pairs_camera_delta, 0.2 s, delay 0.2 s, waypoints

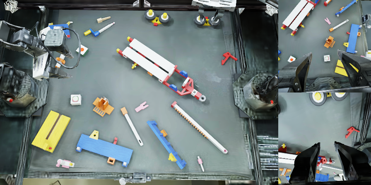R 264 -278 1011, 0 45 89, 97 21 -11, 32. L -217 -82 808, 60 30 75, -1 93 -36, 60. Camera 993, 0 -35 -93

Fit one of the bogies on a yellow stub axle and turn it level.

R: position x=+30 y=-43 z=+27 rotation rx=-2.2 ry=-1.4 rz=-0.5 grip=+1 | L: position x=+0 y=-1 z=+0
